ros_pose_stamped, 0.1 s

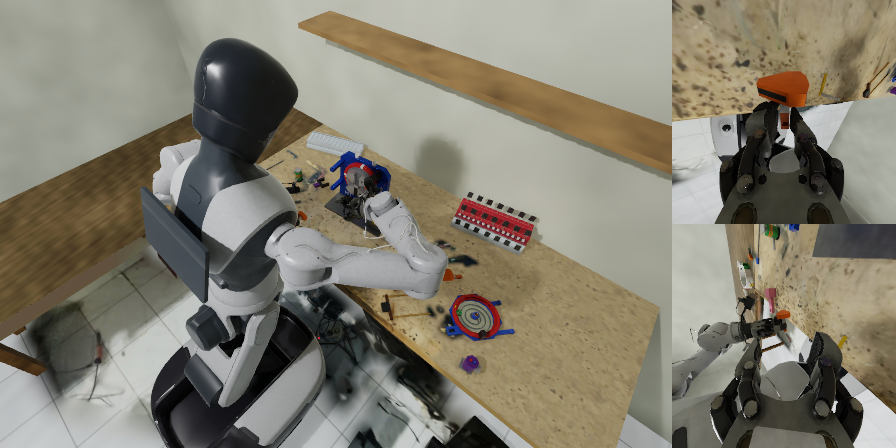R 379 -35 228, 5 82 -57, 19 -57 -80, 68. L 272 127 97, 28 -43 -86, 16 -86 49, 12. Camera -269 -590 1164, 47 43 -77, 67 -74 0
right_pose: {position: {x: 0.3791, y: -0.0350, z: 0.2281}, orientation: {x: -0.884, y: -0.073, z: -0.065, w: 0.458}}
right_gripper: {position: 0.0681}
left_pose: {position: {x: 0.2715, y: 0.1270, z: 0.0969}, orientation: {x: 0.957, y: 0.115, z: 0.119, w: 0.240}}
left_gripper: {position: 0.0122}

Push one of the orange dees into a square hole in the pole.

right_pose: {position: {x: 0.3800, y: -0.0355, z: 0.2274}, orientation: {x: -0.884, y: -0.071, z: -0.064, w: 0.458}}
right_gripper: {position: 0.0668}
left_pose: {position: {x: 0.2844, y: 0.1200, z: 0.1099}, orientation: {x: 0.960, y: 0.031, z: 0.144, w: 0.237}}
left_gripper: {position: 0.0000}
